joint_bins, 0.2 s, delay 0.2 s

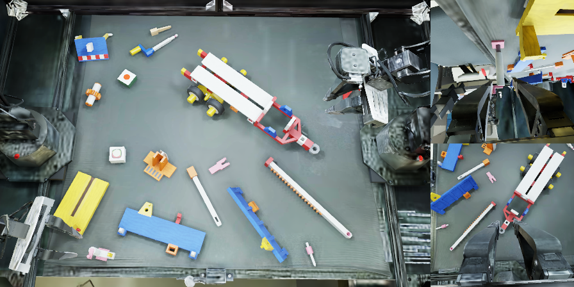R joints -1 -47 37 1 61 -1, -1 -221 270, 0 60 -80, 100 0 1, 19. L joints -89 -9 52 60 53 61, -261 306 96, -14 -69 -71, 98 -20 1, 30. Camera -362 5 993, 35 0 -93, 1 -100 0

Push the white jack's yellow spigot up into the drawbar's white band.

128 128 128 128 128 128 83 128 128 128 128 128 128 131
